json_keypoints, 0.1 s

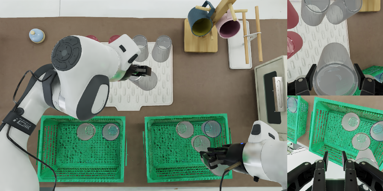R 333 -229 262, -9 36 -93, 27 -89 -37, 31. L 606 -6 217, 10 -38 -92, -14 -92 37, 69. Camera 453 -16 879, 11 -2 -99, -1 -100 2
{"right": {"points": [343.9, -272.3, 373.7, 326.6, -206.1, 271.9, 340.2, -251.7, 252.8]}, "left": {"points": [594.3, 39.6, 327.4, 600.3, -46.9, 233.4, 612.6, 34.5, 200.9]}}

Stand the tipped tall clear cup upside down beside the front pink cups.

{"right": {"points": [314.4, -275.1, 351.8, 302.1, -219.7, 243.0, 317.1, -267.4, 229.3]}, "left": {"points": [605.7, 15.7, 321.1, 617.9, -39.6, 212.6, 625.1, 6.5, 200.6]}}
